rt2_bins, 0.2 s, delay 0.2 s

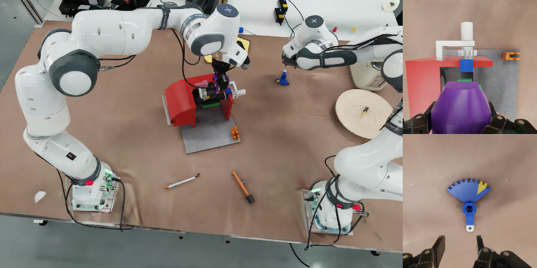R 681 -389 93, 23 -8 -97, 24 97 -2, 43. L 379 2 267, -1 2 -100, -95 -33 0, 66. Camera -283 28 1110, 44 3 -90, 9 -100 1

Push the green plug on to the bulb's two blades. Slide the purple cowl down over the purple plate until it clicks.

0 122 131 119 128 127 128 123 128 129 127 128 128 128 178
